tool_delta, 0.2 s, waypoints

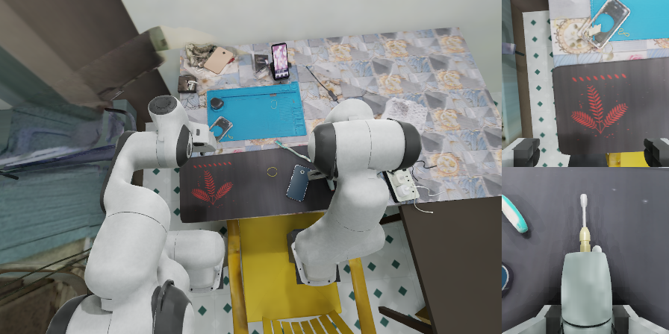R 322 1085 345, -4 98 20, 98 0 20, 32. L -227 818 336, -1 100 -5, 100 1 3, 78. Camera 1106, -2 95 33, 100 2 0

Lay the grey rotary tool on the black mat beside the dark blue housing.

R500500500500500500526
